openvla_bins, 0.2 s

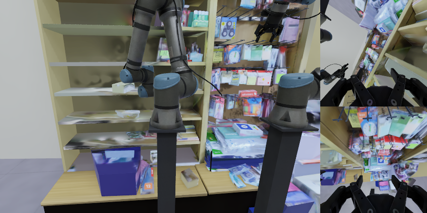R 663 -414 1029, -1 72 69, 100 0 2, 88. L 162 -121 1111, 89 -8 45, -43 24 87, 87. Camera 887, 0 -97 -25

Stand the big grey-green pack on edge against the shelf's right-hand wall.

128 128 128 128 128 128 255 129 127 130 124 121 123 253
